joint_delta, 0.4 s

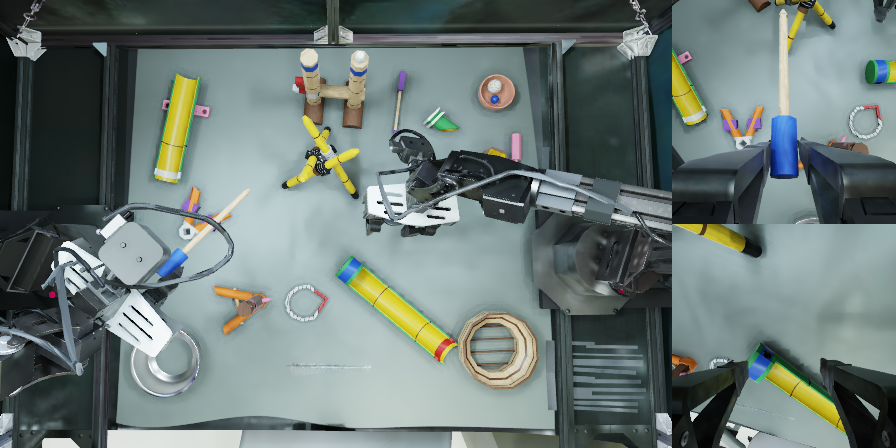R joints -21 2 28 26 50 57, 48 -92 91, -26 29 -92, -7 -96 -28, 57. L joints -23 -26 19 26 88 -71, -8 211 278, 36 -30 -89, -66 -75 -2, 17. Camera 3 -2 854, 7 0 -100, 0 -100 0

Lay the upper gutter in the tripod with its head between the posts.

R520525474551498666501 L496499487512499499483
